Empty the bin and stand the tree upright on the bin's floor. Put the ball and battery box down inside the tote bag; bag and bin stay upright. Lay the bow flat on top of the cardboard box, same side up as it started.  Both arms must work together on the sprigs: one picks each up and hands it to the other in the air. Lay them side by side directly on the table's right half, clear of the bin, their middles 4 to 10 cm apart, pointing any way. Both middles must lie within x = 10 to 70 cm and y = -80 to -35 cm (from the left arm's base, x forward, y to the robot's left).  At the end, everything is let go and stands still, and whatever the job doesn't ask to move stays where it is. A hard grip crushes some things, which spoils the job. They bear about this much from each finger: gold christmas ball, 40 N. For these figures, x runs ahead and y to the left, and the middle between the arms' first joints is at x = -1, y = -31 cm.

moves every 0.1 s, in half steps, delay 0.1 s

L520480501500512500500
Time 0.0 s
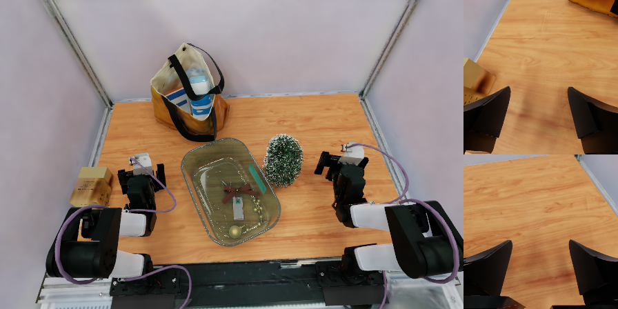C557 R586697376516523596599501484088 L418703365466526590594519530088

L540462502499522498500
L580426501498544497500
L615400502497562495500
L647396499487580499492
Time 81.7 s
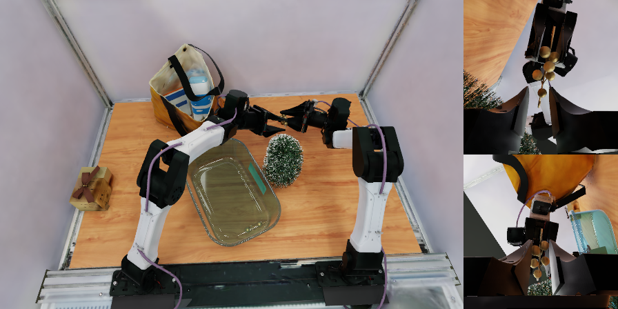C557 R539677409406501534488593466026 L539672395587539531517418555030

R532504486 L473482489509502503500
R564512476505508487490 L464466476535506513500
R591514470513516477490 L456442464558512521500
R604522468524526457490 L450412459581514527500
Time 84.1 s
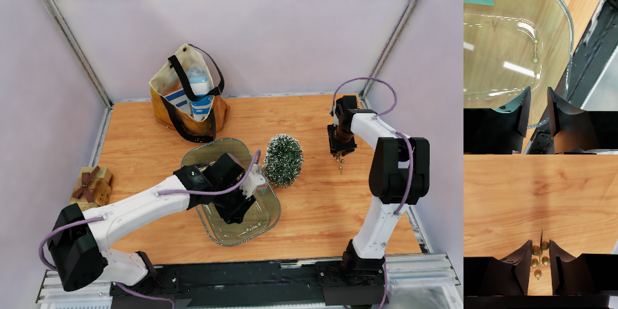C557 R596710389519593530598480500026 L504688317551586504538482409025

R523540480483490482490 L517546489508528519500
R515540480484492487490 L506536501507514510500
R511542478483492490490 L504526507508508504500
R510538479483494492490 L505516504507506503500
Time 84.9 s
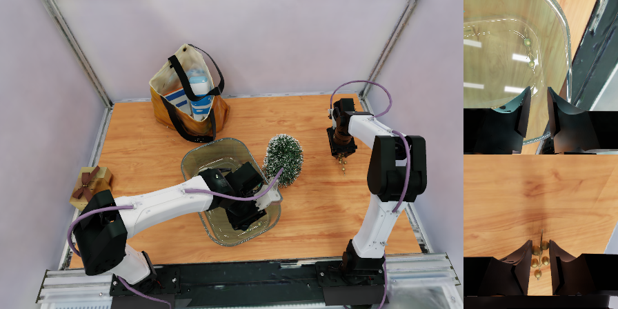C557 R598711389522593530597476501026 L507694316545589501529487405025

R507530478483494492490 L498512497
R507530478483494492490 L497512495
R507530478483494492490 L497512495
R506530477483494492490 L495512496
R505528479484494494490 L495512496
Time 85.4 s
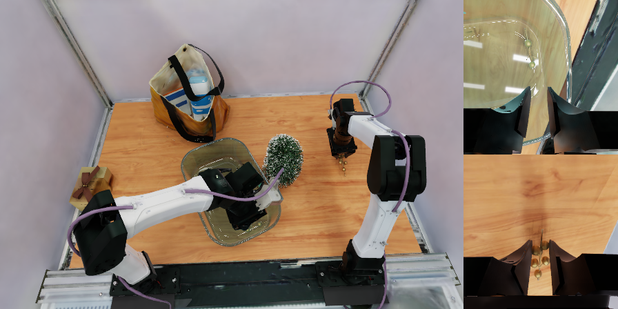C557 R598713389524593529597475503026 L507694316545589501529487405025

R502516482488494496490 L495512496
R502508484491496497490 L495512496
R500506486492496498490 L495512496
R499506484492498498490 L495512496
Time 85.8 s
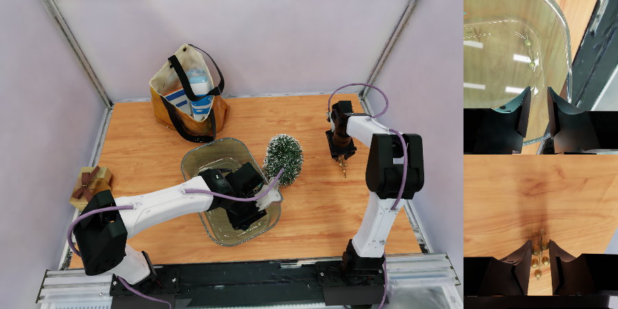C557 R599714388524593527596474504026 L507694316545589502528488405025

R499506484492498498490 L497510495
R499506484492498498490 L499504498
R499506484492498498490
R499506484492498498490
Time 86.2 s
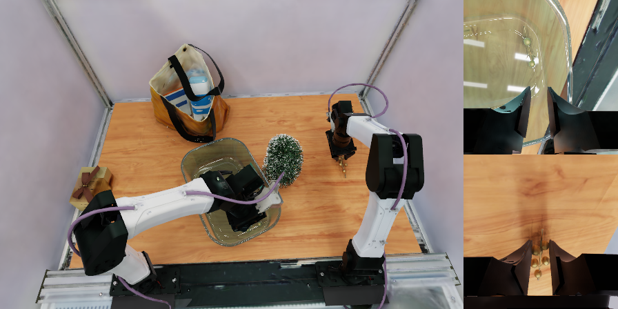C557 R599714388524593527596474504026 L506695316544590502527489404025

R500506486492498498490
R499506488494498499490
R502506492
R501504494
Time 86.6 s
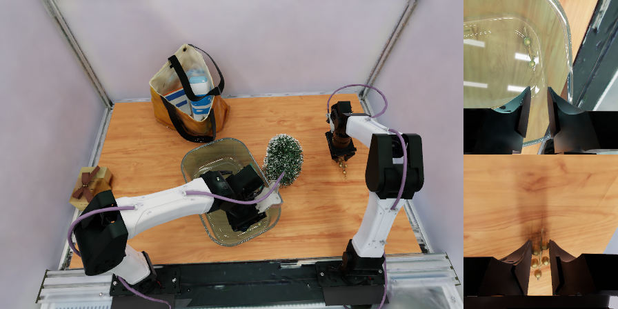C557 R598714387524594525596473505026 L506695316543590502527489404025

R501504497
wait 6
L506526506499498498500
L511552512499496498500
L510552510
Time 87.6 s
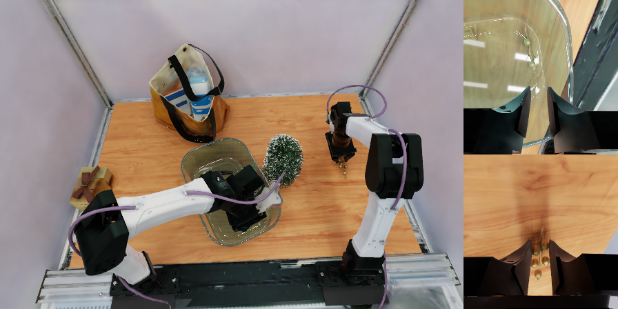C557 R598715387524594524596473506026 L507698316544590502527489404025

R502500499500500500514 L511556512
L516542516
L518540517501496494500
R500500500500500500491 L515540514
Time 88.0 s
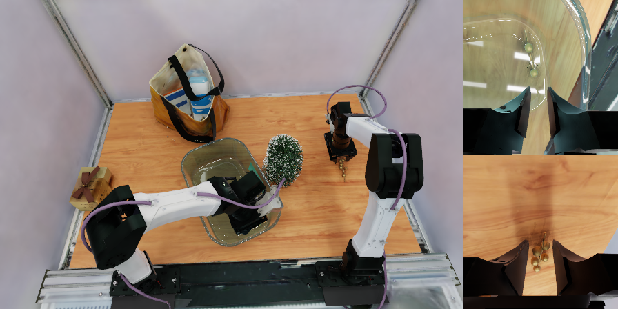C557 R599715387525594524596473506038 L508706317542591501528489405025

R500500500500500500490 L510526510
R500500500500500500504 L510520510
R500500500500500500511 L508516509
R500500500500500500509 L507518507
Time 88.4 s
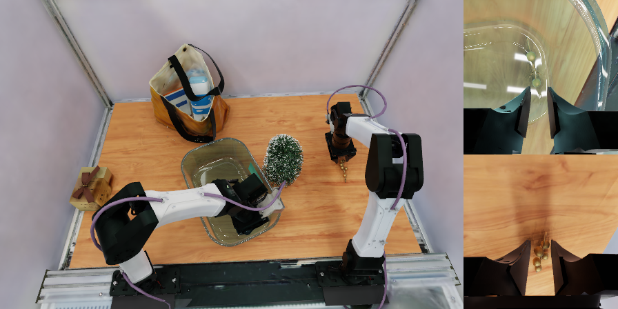C557 R599715387525594524596473506039 L510710318543590502528489405025

L503522505
L502522503
L502520503
L502518503
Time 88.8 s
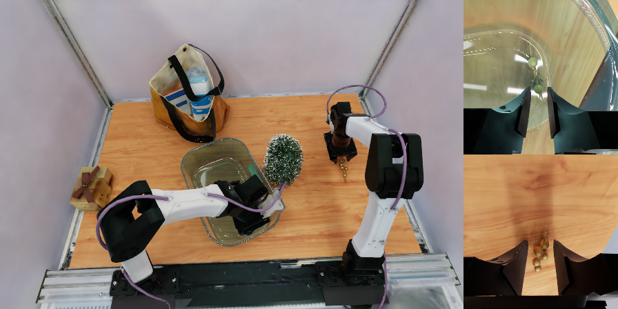C557 R599715387525594524596472506039 L511713318543590502528489405025

L501510504
L499508503
L498508501
L496508501
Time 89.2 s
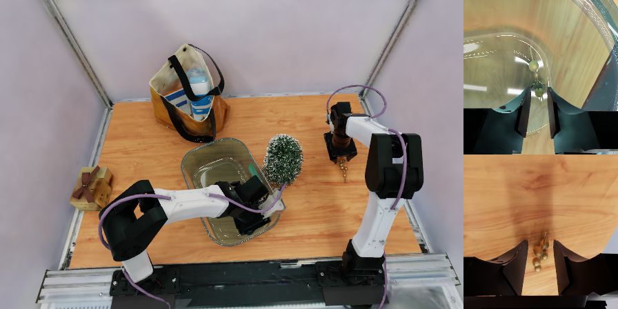C557 R599715387525594524596472506039 L511714319544590502528489404025

L496508501
L494508499
L494508499
L494508499
L494508499
L494508499
L494508499
L494506499
L494506499
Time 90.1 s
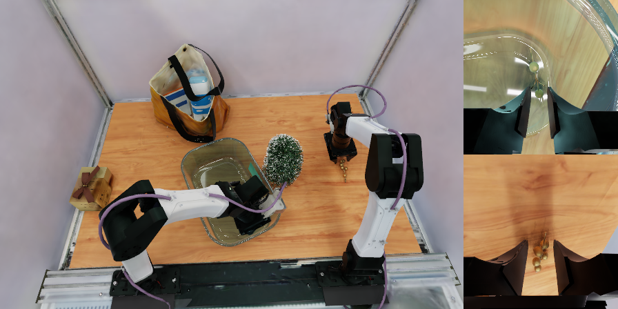C557 R599715387525594524596472506039 L512714319545589503528489405025

L493508497
L493506497
L491504497
L489500495
L489502495
L489502495
L489502495
L489502495
L489502495
L489502495
L489502495
L491502494
L491502494
L491502494
L489502495
L489502495
L489502495
L491502494
L489502495
L489502495
L489502495
L486502493
L483502492498500501500
L483502492
L483504492
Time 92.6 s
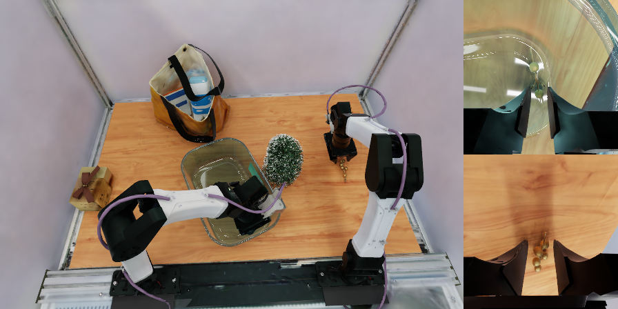C557 R599715387525594524596472506039 L512714319546589503528489405025

L483504492
L483504492496500505500
L487502495
L491502497
L491502497
L491502497
L491502497
L491502497
L492502498
L494502499
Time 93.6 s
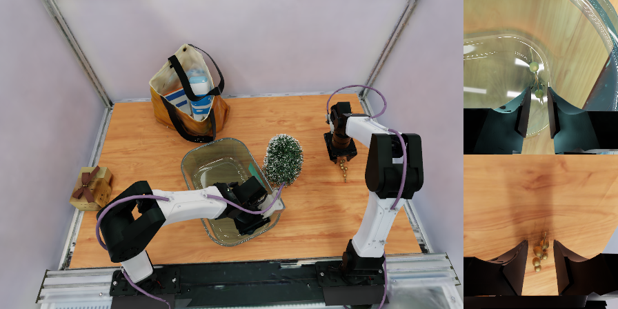C557 R599715387525594524596472506039 L512714319546588504528489405025

L494502499
L494502499
L494502499
L494502499
L494502499
L494502499
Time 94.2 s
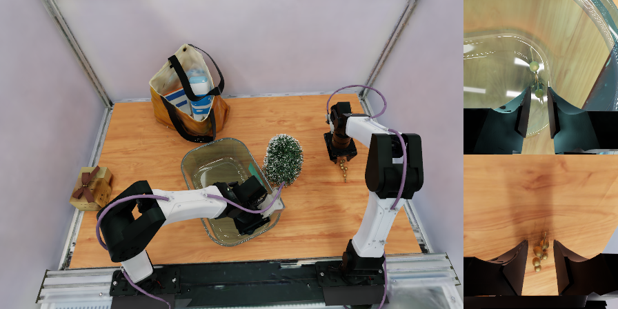C557 R599715387525594524596472506039 L512714319546589503529488405025

L494502499
hold
hold
hold
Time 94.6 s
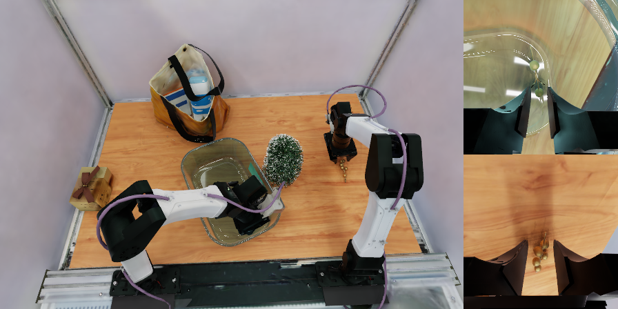C557 R599715387525594524596472506039 L511714319545589503529488405025

L497500499502500499476
L497500499502500499476
L502500499502500499485
L504500499503500498489
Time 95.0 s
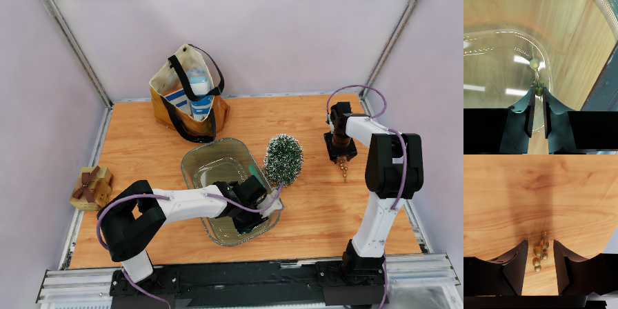C557 R599715387525594524596472506039 L511714319544590502529488405012

L504498499503500498489
L504498499503500498489
L506500501
L504498502
L504498502
L504498502
L504498499
L504500499
L506500501
L504500502
L504498502
L504500502
L502500503
L504498502
L504498502
R500476500 L503470505506500494490
R500452500 L503440508506500491490
R496416501504502507500 L483406504506502491490
R493380507510506510500 L469374504507502486490
R479376519528514527500 L461364524507486471490
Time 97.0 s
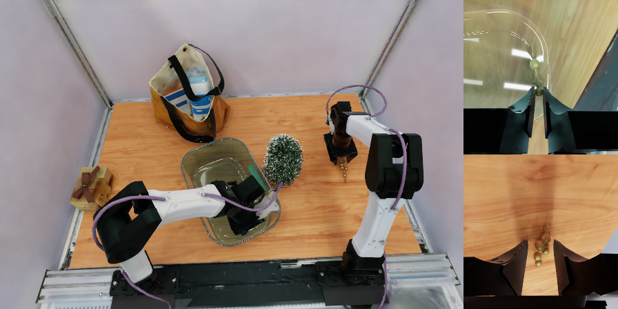C557 R597712384522595520597476508039 L504710316539592499530487406012

R469384521542522544500 L452372540504472459490
R460402515548528557500 L468386567501456444490
R451420514549530566500 L485402581498448436490
R440428522548526571505 L512392603496446430490
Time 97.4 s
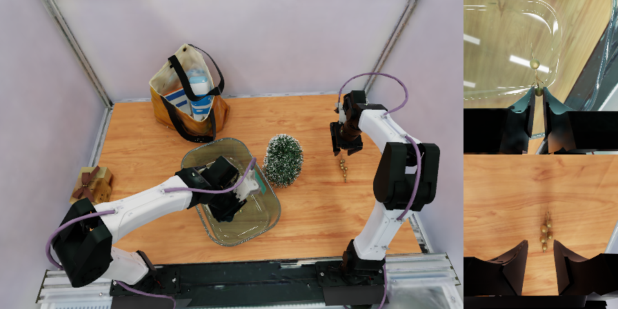C557 R594699384505594533600497495039 L493695325552585510548481414012

R430426533550524575505 L534370622501446422490
R428416539552520576515 L548360642498448422490
R424408542553518578512 L555350653498448422490
R422400541551514579509 L568344661495456421490
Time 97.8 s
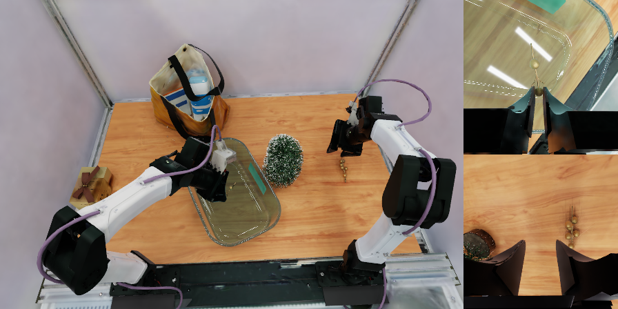C557 R585695384479585548593532484055 L491685342565572524566461436012

R419396541551510582500 L570352658492462424490
R417390537549504583500 L580352651488472426490
R417386534547498584500 L587348646489478427490
R411380529544492583500 L609346632489490427490
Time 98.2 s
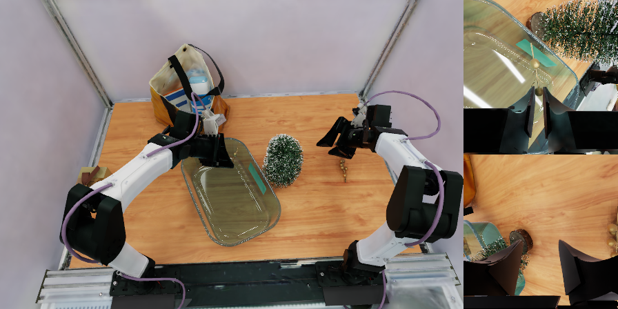C557 R574689385454565560573566485055 L499674365576557531565436459012

R406374525543486585500 L625350616491498429490
R404372519537480583500 L645360585493512432490
R405370513534474583500 L657370565497520435490
R409372508530468574500 L658386526505530443490
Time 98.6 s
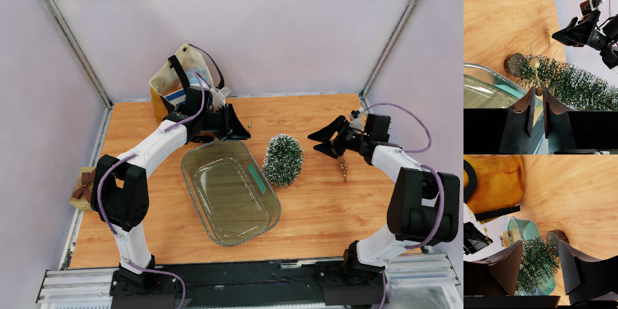C557 R562680387432536564542591493055 L514665383586541529549417472012

R416384501526466567500 L650398500510534450490
R433400497520470554500 L610420491515524461490
R444408492518474544500 L578434493520516469490
R460420491519480531500 L549442498522508475490
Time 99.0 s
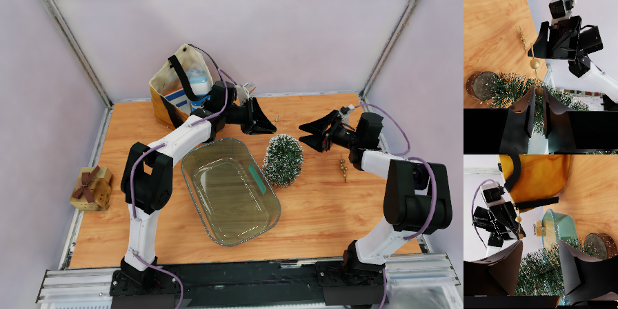C557 R552672388419514557516599499055 L531665384593531518535410474012

R470432491517484522500 L537444501524506479490
R481448493516490513500 L529442500524506482490
R488462496513494508500 L527442496524506482490
R495466503514498503500 L521454495520506487490
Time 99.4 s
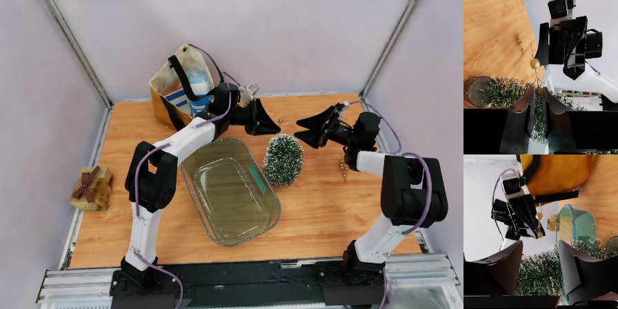C557 R548665387414503552505600502055 L533665385594529518533409474012

R502466511513504501500 L517466496515504490490
R502470511512504499500 L515468494515504490490
R502470511512504499500 L517468496515504490490
R501470509512502499500 L515466494515504490490
R501470509512502499500 L517464496515504490490
R501470509512502499500 L515464494515504490490
R501470509512502499500 L515464494515504490490
R501470509512502499500 L517464496515504490490
R502470511512504499500 L517464496515504490490
R502470511512504499500 L517464496515504490490
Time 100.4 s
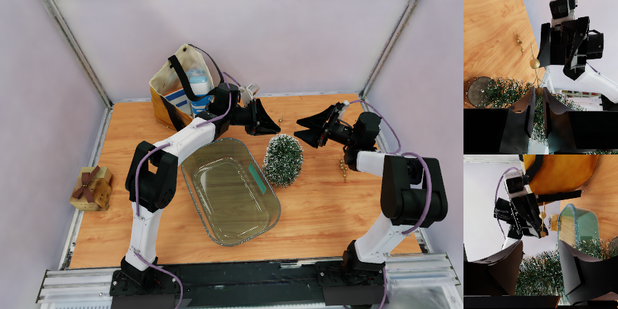C557 R548665387414502551504600503055 L533666385594529518533409474012

R502470511512504499500 L517462496515504490490
R501470509512502499500 L517462496517504489490
R501470509512502499500 L515462494517504489490
R501470509512502499500 L517462496517504489490
R501470509512502499500 L515462494517504489490
R501470509512502499500 L515462494515504490490
R500474507512502499500 L515462494515504490490
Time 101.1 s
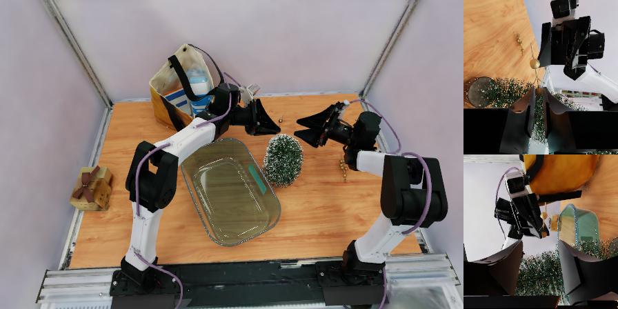C557 R548664387414502551504600504055 L533666385594529518533409474012

R501480504510502500500 L514462495515504490490
R501486502507502500500 L514462495515504490490
R501488502506502501500 L514462495515504490490
R501490502 L514462495515504490490
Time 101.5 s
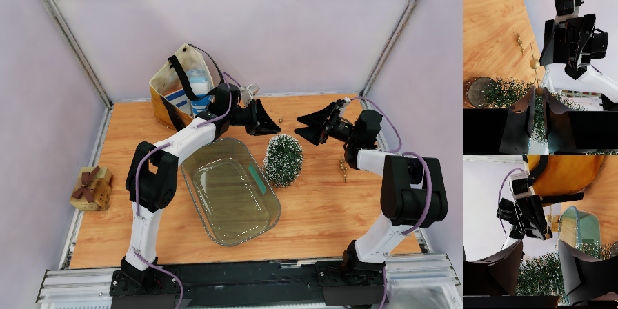C557 R548662388414501551504600506055 L533666385594529518533409474012

R501490502 L515462494515504490490
R501490502 L514464495515504490490
R501492502 L511466498513504491490
R501492502 L507470500512502492490
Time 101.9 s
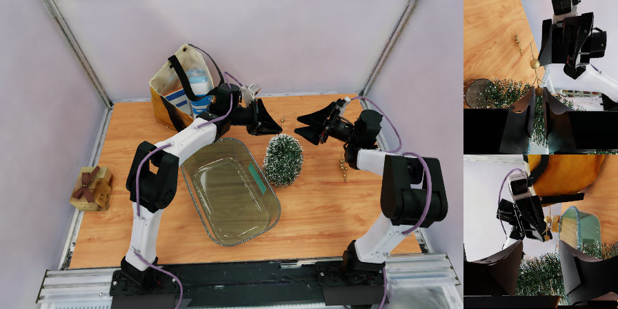C557 R548662388414500552504600506055 L535665384595527518531409472012

R501494502 L504472499510502493490
R501494502 L504472499510502493490
R501494502 L504472499510502493490
R501494502 L504472499510502493490
R501494502 L504472499510502493490
R500494500 L504472499510502493490
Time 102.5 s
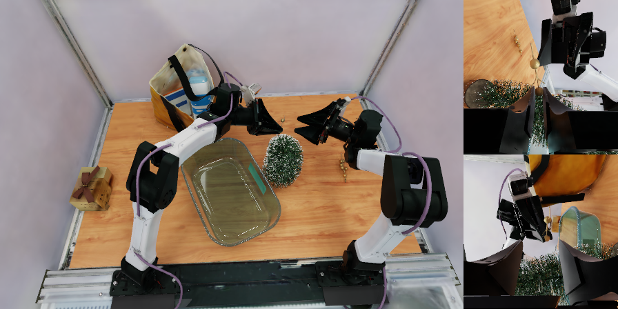C557 R548662388414500552504600507055 L535665384595527518531409471012

R500496500 L504472499510502493490
L504474499510502493490
L503476498508502494490
L502480496505502497490
